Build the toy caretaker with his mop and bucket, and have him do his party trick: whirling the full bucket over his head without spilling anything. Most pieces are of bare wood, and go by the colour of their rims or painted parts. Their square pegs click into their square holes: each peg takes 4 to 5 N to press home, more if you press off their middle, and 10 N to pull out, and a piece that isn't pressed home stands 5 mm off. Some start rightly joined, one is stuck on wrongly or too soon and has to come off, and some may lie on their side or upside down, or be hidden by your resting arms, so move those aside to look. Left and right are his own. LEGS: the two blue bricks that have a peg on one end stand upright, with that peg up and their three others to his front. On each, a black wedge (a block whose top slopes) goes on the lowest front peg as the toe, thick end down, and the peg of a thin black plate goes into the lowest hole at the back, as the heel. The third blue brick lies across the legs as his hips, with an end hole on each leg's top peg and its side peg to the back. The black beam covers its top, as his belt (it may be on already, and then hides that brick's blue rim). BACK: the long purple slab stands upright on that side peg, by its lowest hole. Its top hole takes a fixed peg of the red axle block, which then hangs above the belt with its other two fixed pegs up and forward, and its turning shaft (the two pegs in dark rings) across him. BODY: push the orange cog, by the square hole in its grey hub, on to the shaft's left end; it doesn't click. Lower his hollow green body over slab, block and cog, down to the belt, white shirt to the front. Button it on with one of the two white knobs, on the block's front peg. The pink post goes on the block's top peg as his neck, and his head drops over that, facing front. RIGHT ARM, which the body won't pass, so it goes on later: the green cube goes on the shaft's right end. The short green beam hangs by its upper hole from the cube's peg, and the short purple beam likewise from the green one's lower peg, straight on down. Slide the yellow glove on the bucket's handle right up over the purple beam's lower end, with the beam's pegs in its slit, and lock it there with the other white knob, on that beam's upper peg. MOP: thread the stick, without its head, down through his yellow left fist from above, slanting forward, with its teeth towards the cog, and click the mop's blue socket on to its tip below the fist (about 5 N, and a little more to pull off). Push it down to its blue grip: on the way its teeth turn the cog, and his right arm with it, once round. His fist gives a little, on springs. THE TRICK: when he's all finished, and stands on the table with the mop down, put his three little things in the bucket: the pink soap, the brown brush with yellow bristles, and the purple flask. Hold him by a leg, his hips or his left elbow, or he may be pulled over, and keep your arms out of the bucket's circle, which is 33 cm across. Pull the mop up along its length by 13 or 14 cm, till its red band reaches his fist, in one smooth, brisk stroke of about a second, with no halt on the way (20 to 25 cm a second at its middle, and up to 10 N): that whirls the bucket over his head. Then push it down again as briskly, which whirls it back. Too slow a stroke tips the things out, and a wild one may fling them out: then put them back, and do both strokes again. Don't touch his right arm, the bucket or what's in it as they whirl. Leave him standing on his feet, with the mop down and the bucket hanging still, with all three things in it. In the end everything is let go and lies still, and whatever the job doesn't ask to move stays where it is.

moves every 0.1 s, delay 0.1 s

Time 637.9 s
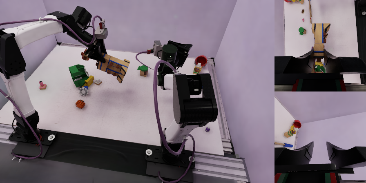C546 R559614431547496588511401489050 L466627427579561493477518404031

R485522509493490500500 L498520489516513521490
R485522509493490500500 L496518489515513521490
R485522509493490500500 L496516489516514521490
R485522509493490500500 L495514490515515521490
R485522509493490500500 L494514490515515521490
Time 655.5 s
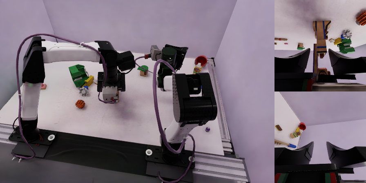C546 R555620433539501592511401497050 L470652411497597526400499493071

R484512521489489499511 L501469482499498499500
R476519530484484499509 L502473471497496497500
R471522535482480499500 L502478465496494494500
R468525534480478499500 L500483460494491492500
R467529531479477500500 L500486458493490491500
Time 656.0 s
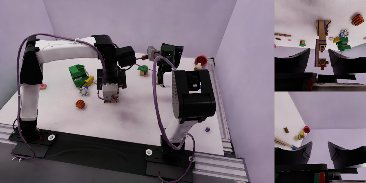C546 R549626440525514596511401512061 L472644403502597525401504489071

R466530527478477501500 L498489454491488491500
R466531523479477501500 L496493451489487491500
R466532518478477502500 L491496451488484492500
R467532514478478503500 L488496453487481492500
R467531511478478504500 L485496463487478492500
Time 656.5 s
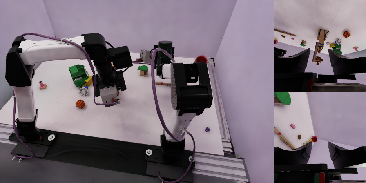C546 R538635447502535594508406534061 L472639389511598518404515477071

R468530507479478505500 L483496471486476492500
R468530502479479506500 L481498481487474493500
R468530499478479507500 L481498487487473494500
R468527495478480509500 L481499494488472495500
R468525493479480510500 L481500499489472495500
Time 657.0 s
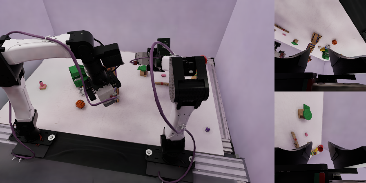C546 R526645449476556580504419558061 L464635381518598509417520448071

R469523488479480511500 L480501504489471496500
R469522485479481512500 L480501506490471496500
R469519482479481513500 L482500507490472495500
R469516480479482514500 L482501508491472496500
R469513477478482515500 L482501509491472496500
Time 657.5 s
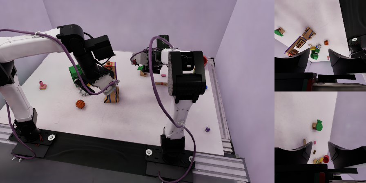C546 R516650445455566560501433574061 L455634385520598507441518422071

R469510476478483516500 L483501510491472496500
R469507474478484517500 L482502510492472496500
R469504471478484518500 L482502510492473495500
R469501469478485519500 L483502509492473495500
R469497469478486520500 L484502510492473495500
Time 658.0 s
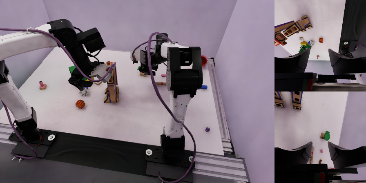C546 R506652439436567537498451587061 L445633390522597507471514405071

R470493468477487522500 L486502510492472495500
R470490468477488523500 L486503509492473495500
R470486468477489523500 L486502507493473494500
R470483468477490523500 L486502507493473494500
R471480470477491523500 L487501506493473493500
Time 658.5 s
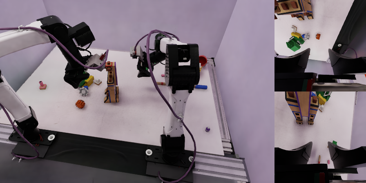C546 R497649431420558516497470595061 L436633394523597509504508400071

R471478471477492523500 L488501507493473494500
R472476472477493523500 L488502506493473494500
R474475473477494523500 L489502506493473494500
R474472475478494523500 L489503505493473493500
R474470476477495523500 L490503505493473493500
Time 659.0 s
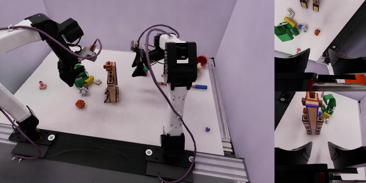C546 R491643426410544503496485599061 L429633396525596511534502406071

R479476481481496518500 L491504505493473493500
R484482484486497513500 L492504506493473493500
R489487488489498510500 L493506506494473493500
R492490491491498508500 L494507506494473492500
R492491492492498507500 L496509506494473492500
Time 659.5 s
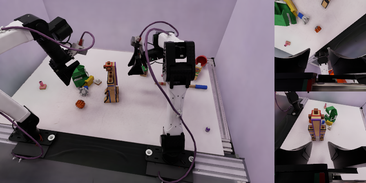C546 R487638422406533496494496600061 L420634397526596514566493425071

R493492493492499506500 L497510508494473492500
R493493493493499506500 L500513510493473492500
R493493494494499506500 L501516511493473492500
R493493494494499506500 L504525512493474492500
R493493493494499506500 L506532513493474492500
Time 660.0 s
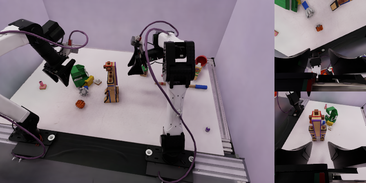C546 R487638422406532496494497600061 L416640398526595515586484451071

R493493493493499506500 L511539512493478492500
R493493493494498506500 L515542513494482493500
R493493493494498506500 L518541513496487493500
R493493493494498506500 L517531514498491494500
R493493494494499506500 L516528512499493495500
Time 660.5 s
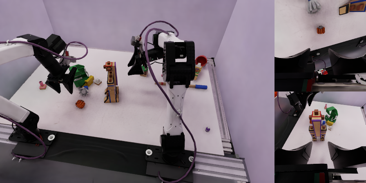C546 R487638422406532496494497600061 L416654398526596513593478471071

R493493494495499506500 L515525510499494496500
R493493494495499506500 L513526507498496497500
R493493493494498506500 L512523505497496497500
R493493493494498506500 L511520505498498497500
R493493493494498506500 L511517504498498497500
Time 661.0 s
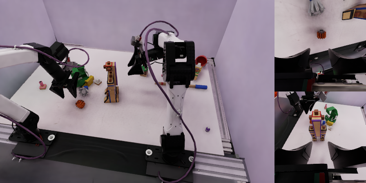C546 R487638422405532496494497600061 L418662399527595513595476478071

R493493494494499506500 L510515503498499498500
R493493494495499506500 L510514503498499498500
R493493495495499506500 L510514502498500498500
R493493493494498506500 L509515501497500498500
R493493493494498506500 L509512501
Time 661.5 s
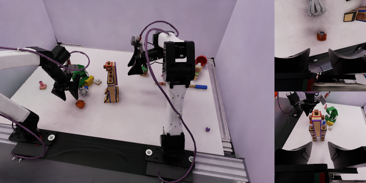C546 R487638422405532496494498600061 L419666399528595513595475481071

R493493493494498506500 L508509502
R493493494495499506500 L508506502
R493493495495499506500 L507505502
R493493495495498506500 L507506501
R493493494494498506500 L507506501
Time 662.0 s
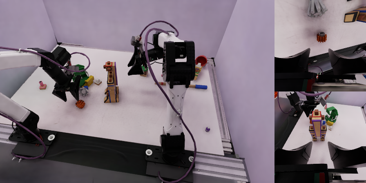C546 R487638422405532495494498600061 L419667399528595513595474481071

R493493494494498506500 L507506501
R493493494495499506500 L506506501
R493493495495499506500 L506506501
R493493494495499506500 L506505500
R493493493495498506500 L505503500
R493493493495498506500 L505503500
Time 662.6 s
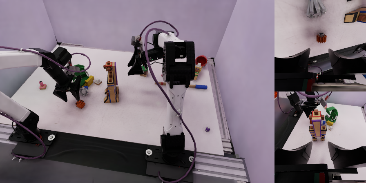C546 R487638422405532495494498600061 L420668399529595512595474481071

R493493493495498506500 L504503500
R493493494495499506500 L504503500
R493493494495499506500 L504503500
R493493494495498506500 L504503500
R494493493494498506500 L504503500
R493493493494498506500 L503502500
R493493494495499506500 L502502500
R493493495495499506500 L501500500
R493493494495499506500
R494493493495498506500
R493493493495498506500
R493493493495499506500
R493493494495499506500
R493493494495499506500
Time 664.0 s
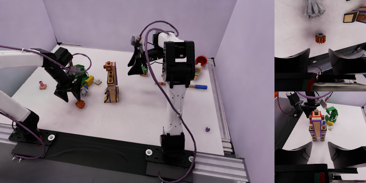C546 R487638422405532495494498600061 L421669399529595511594473481071

R494493493494498506500
R494493492494498506500
R481492490496498505500 L505511499500500502500
R471491490498498505500 L508519498
R465490488499498506500 L510525498500501504500
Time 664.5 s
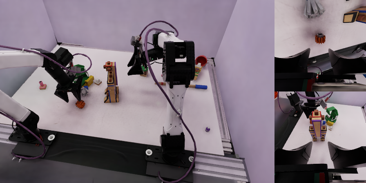C546 R486638422405532495494498600061 L422670398529595510594473481071

R467487488500499505500 L507523501501500504500
R479485494500500505500 L504514506503499503500
R484489497499500504500 L503512508504498502500
R486494498498500503500 L501511508503498502500
R485499494496499503500 L501513507502498502500
